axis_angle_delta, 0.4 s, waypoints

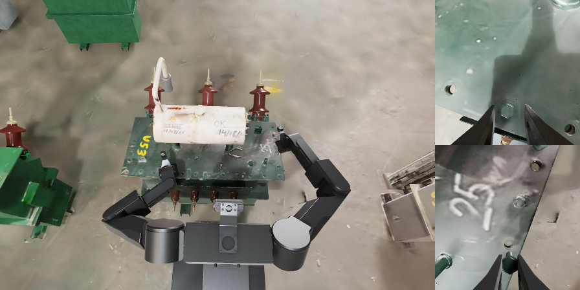R 543 -319 38, 17 11 -98, 34 -94 -4, 15. L 395 295 31, 42 18 -89, 31 -95 -4, 30. Camera -93 44 1251, 47 -1 -88, 2 -100 2

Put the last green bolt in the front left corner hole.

right position: 0.0 0.1 -1.2; rotation: -0.35 0.03 0.94 0.2; gripper: 0.0
left position: -0.1 0.2 -1.6; rotation: 0.15 0.94 0.32 0.3; gripper: 2.9
